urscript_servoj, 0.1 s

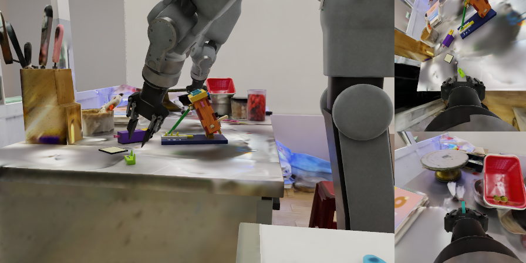R joints -139 -72 30 79 -145 23 28, 554 -537 56, 22 -61 -76, -94 -33 0, 13. L joints 139 28 -62 -92 -29 -5 19, 539 296 64, 41 -40 -82, -88 8 -47, 33. Camera 256 1110 236, 17 -97 -18, -99 -17 0
servoj([-2.4221, -1.2594, 0.5287, 1.3710, -2.5348, 0.4059, 0.4912]) # right
rq_move(221) # right
servoj([2.4211, 0.4847, -1.0783, -1.6003, -0.5086, -0.0825, 0.3388]) # left
rq_move(171) # left

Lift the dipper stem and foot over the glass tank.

rq_move(255) # right
servoj([2.4726, 0.4445, -1.1009, -1.5365, -0.6208, -0.1760, 0.3432]) # left
